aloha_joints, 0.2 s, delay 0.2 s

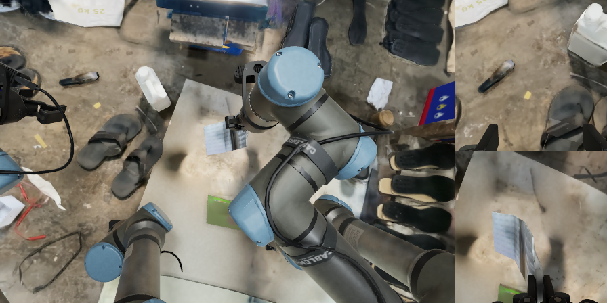R joints -46 -81 -93 -97 93 38, 384 -100 361, -4 0 -100, 11 -99 0, 9. L joints -51 -74 -112 -72 76 64, 454 413 315, 33 -8 -94, -45 -89 -8, 82. Camera 293 10 949, 4 -10 -99, -1 -100 10
[-0.893, -1.285, -1.958, -1.255, 1.328, 1.122, 0.93, -0.800, -1.421, -1.630, -1.700, 1.625, 0.662, 0.10]

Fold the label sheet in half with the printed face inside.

[-0.910, -1.345, -1.947, -1.227, 1.346, 1.185, 0.94, -0.847, -1.399, -1.669, -1.684, 1.622, 0.616, 0.00]
